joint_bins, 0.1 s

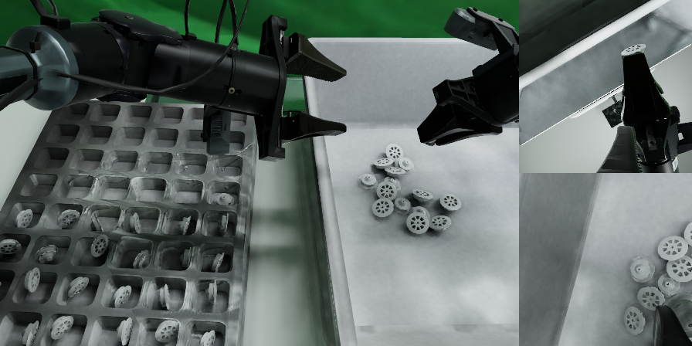R joints 3 112 -91 34 61 -25, 444 -175 121, 21 48 -85, 29 -86 -42, 20. L joints -23 114 -85 -80 48 -41, 415 -38 191, 22 -89 -39, 86 -1 51, 54. Camera 29 33 509, 66 1 -75, 2 -100 1

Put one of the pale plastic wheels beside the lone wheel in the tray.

128 122 138 146 126 117 13 128 128 128 128 128 128 139
